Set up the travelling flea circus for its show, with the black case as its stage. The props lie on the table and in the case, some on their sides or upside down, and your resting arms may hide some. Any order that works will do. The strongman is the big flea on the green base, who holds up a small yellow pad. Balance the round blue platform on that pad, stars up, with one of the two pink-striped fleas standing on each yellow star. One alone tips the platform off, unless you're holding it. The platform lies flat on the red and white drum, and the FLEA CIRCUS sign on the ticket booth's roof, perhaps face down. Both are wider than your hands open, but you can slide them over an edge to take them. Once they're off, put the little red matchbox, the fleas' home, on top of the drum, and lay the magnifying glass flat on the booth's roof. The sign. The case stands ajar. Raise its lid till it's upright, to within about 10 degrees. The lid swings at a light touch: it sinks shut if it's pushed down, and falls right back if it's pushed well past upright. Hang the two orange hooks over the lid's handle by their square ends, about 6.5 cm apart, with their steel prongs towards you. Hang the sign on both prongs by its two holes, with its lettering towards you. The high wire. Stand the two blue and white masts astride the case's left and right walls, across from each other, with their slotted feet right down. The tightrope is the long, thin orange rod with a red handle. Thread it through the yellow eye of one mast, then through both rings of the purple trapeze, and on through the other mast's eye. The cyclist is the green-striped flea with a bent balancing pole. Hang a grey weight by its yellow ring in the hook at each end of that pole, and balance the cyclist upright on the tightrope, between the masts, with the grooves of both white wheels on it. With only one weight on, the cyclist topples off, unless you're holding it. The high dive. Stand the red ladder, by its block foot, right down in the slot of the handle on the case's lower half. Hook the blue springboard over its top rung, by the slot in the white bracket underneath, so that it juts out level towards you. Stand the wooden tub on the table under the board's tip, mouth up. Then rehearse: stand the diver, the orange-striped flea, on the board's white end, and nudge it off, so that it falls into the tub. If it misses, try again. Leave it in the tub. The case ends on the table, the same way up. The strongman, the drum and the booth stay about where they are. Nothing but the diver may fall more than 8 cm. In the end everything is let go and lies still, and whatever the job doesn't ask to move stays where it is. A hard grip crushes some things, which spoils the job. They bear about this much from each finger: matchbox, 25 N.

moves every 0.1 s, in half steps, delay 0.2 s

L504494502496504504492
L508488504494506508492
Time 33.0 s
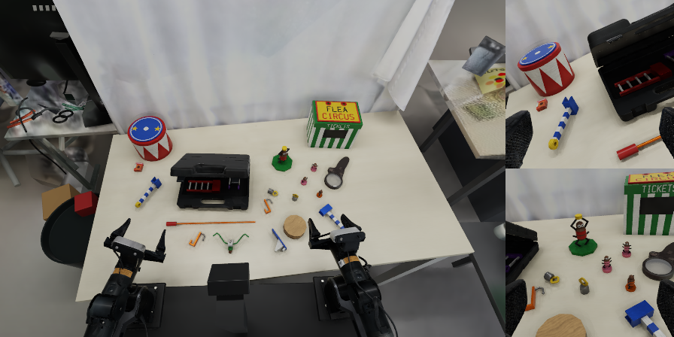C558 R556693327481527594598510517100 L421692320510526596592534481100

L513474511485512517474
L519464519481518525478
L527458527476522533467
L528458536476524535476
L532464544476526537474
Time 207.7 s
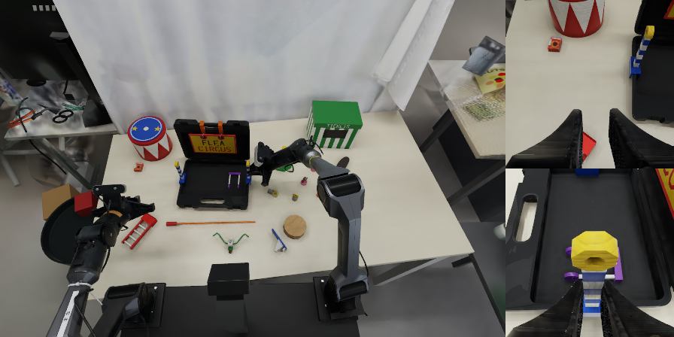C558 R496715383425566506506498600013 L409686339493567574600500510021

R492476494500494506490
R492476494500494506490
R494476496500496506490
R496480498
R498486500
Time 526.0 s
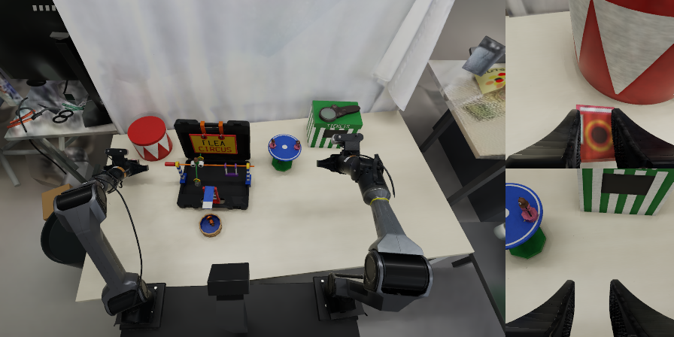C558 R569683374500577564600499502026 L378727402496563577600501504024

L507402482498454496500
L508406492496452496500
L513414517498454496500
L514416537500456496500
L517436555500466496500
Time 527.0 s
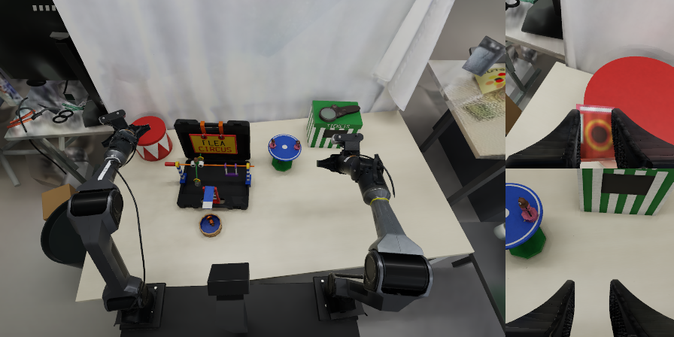C558 R569683374500577564600499502026 L382692413462562568587499550024

L521524553496498500500
L520526545
L518526539
L516526531
L513522525
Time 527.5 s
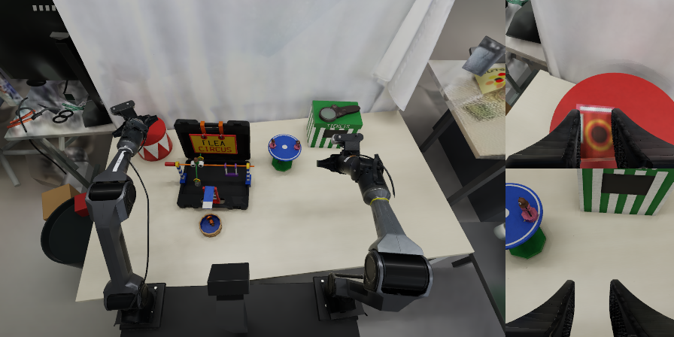C558 R569683374500577564600499502026 L386695425460563567586499552024

L509516515
L507518510
L507520510
L507522510
L509524511
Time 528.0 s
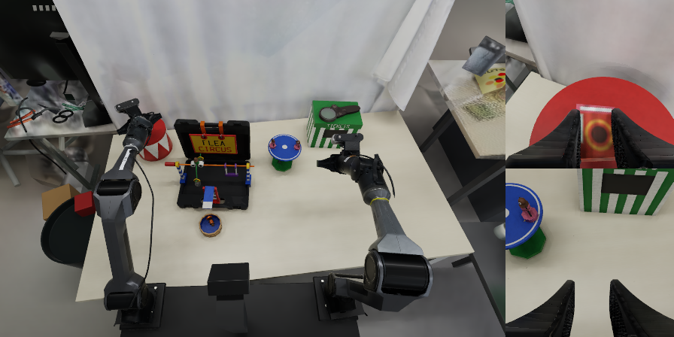C558 R569683374500577564600499502026 L388697429460563567585499552024

L507522510
L506518506
L506516504
L506514500
L506512500
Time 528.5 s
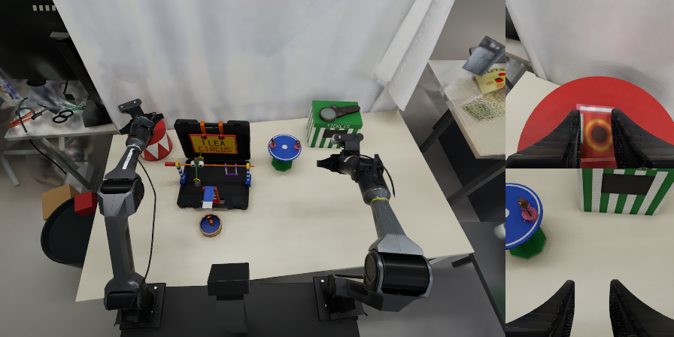C558 R569683374500577564600499502026 L388700431460563566585500552024

L504512500
L504512500
L504512500
L504510500
L502506500
hold
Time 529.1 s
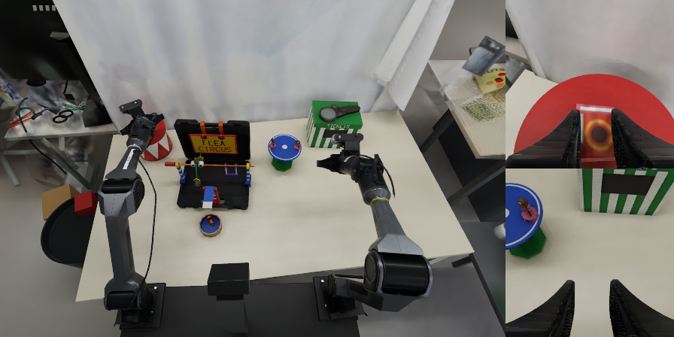C558 R569683374500577564600499502026 L388701431460564566586500552024

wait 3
L500504500
L502508500
L502516500
L502522500
L502524500
L502522500
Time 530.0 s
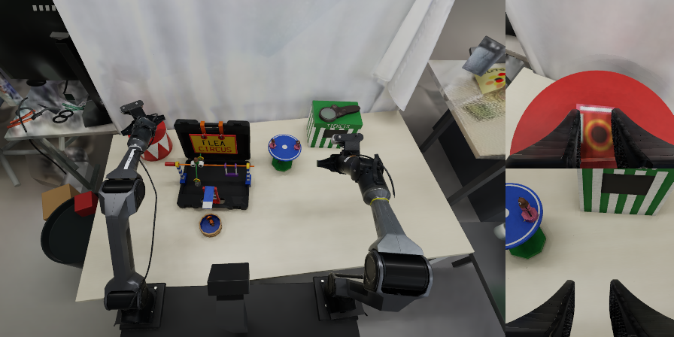C558 R569683374500577564600499502026 L389702431460564566586500552024

L502516500
L502510500
L502508502500500500514
L502506502
L502504500500500500496
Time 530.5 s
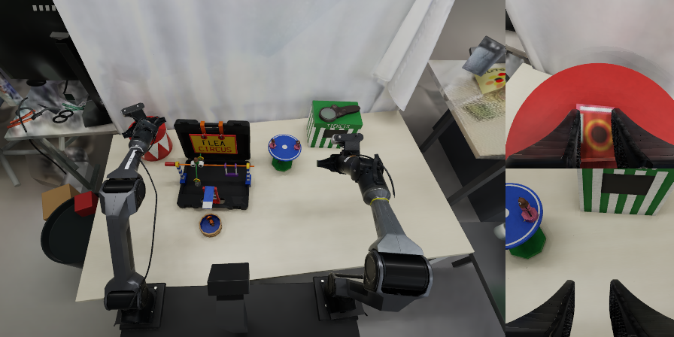C558 R569683374500577564600499502026 L389705431460564565585501552027

L502500500502500500495
L500500500502500500495
hold
hold
hold
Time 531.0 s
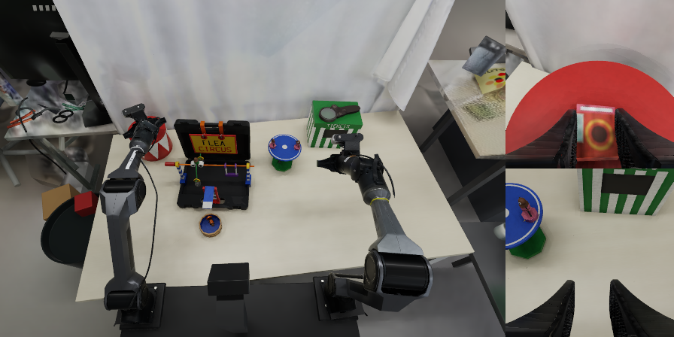C558 R569683374500577564600499502026 L389706431460564565585500552028

hold
hold
L500496500500500500523
L500496500500500500523
L500496500500500500511
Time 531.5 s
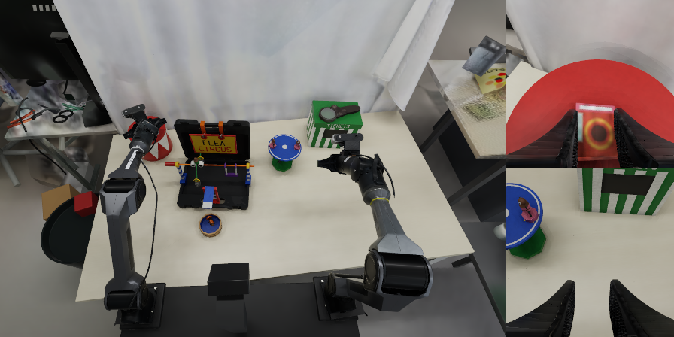C558 R569683374500577564600499502026 L389706431460564565585501552033

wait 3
L500496500
L500494498
L502486492
L505478486
L508464468
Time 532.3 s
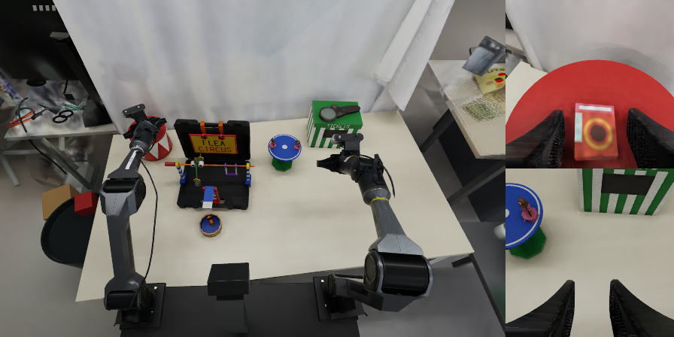C558 R569683374500577564600499502026 L389706431460564566585500552049

L508454454
L503446436
L498440426
L494444418496502500500
L493446415494504500500
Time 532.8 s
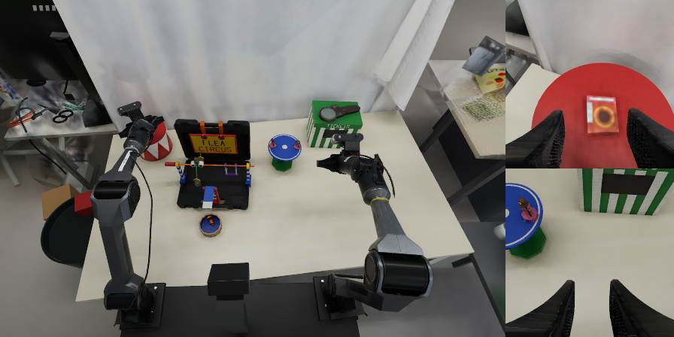C558 R569683374500577564600499502026 L391695423461564566586500551049

L494458420494506500500
L490470427494504498500
L487480437494504498500
L490492461
L492494468
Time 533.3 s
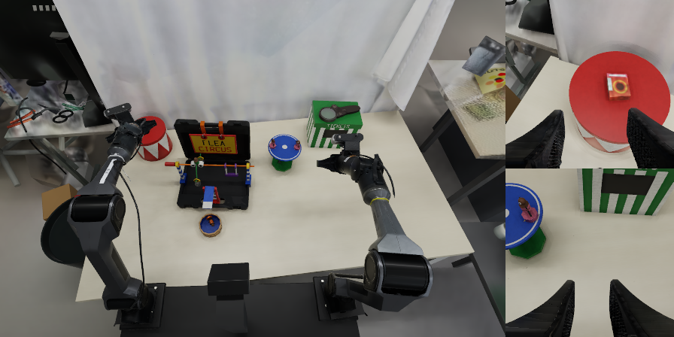C558 R569683374500577564600499502026 L391683407463566565587500549049

L492496472496502498500
L492496472
L491496475
L493498478496502500500
L491500479
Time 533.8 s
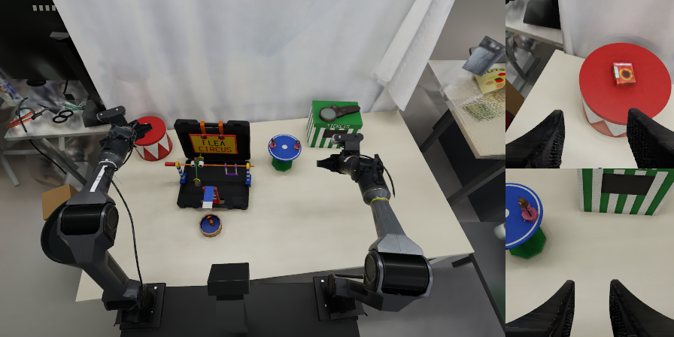C558 R569683374500577564600499502026 L391680400466568565588500547049

L491502481
L491504481
L491504481496500500500
L491504485
L491506489
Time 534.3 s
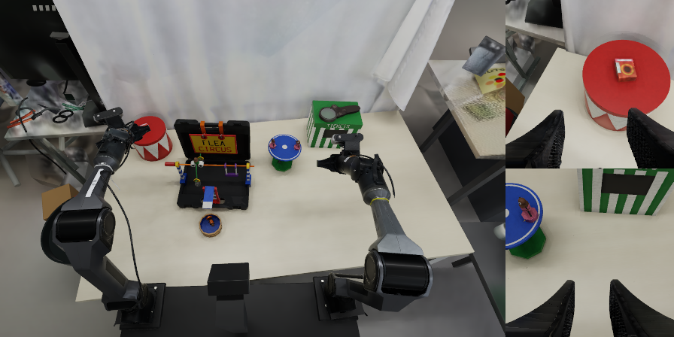C558 R569683374500577564600499502026 L391679397467568565589500545049

L492508492
L492510494
L492510496
L492510496
L492510496
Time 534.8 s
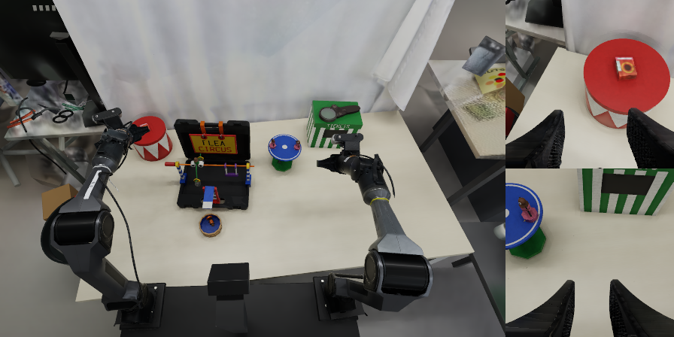C558 R569683374500577564600499502026 L390678396467568565589500545049

L496508498
L498504498
hold
hold
hold
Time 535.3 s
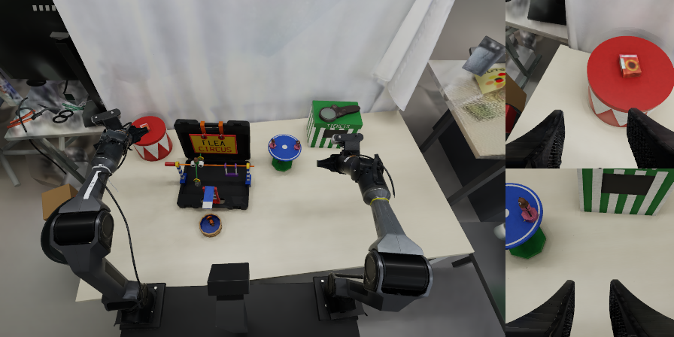C558 R569683374500577564600499502026 L389679395467569564589501546049

hold
hold
hold
hold
hold
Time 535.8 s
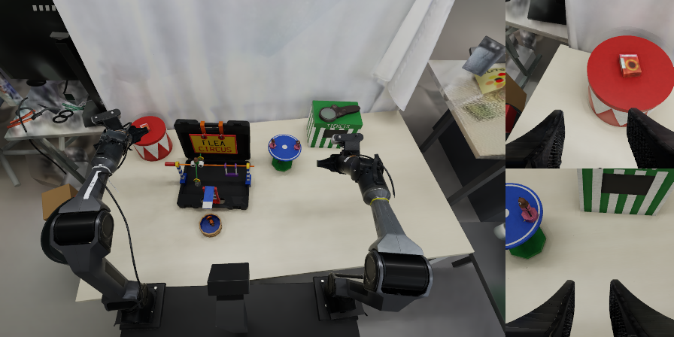C558 R569683374500577564600499502026 L389679395467569564589501546049

hold
hold
hold
hold
hold
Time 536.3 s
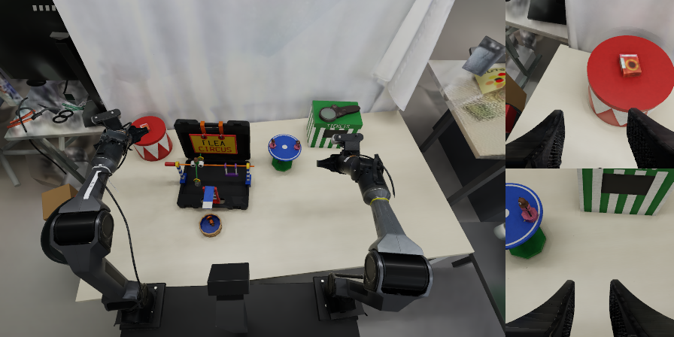C558 R569683374500577564600499502026 L389679395467569564589501546049

done
